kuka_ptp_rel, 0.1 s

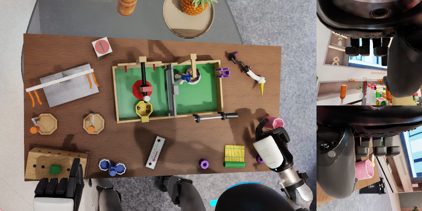R joints -14 -74 43 34 -70 51 -56, 219 -356 183, 76 -38 -52, -47 -88 -4, 39, tips -30 -69 206, -29 -125 216, -11 -72 124, 12 -75 124, 33 -86 130. L joints 12 20 22 10 71 -37 80, 141 257 346, 83 -25 -49, 51 1 86, 30, tips 3 80 199, 4 127 207, 10 76 122, 32 81 120, 54 87 122. Camera 314 189 1016, -4 -18 -98, 3 -98 18

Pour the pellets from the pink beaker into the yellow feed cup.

R: PTP_REL {A1 0.01, A2 0.02, A3 0.03, A4 -0.08, A5 -0.06, A6 0.07, A7 0.03}
R: GRIP(0.0)
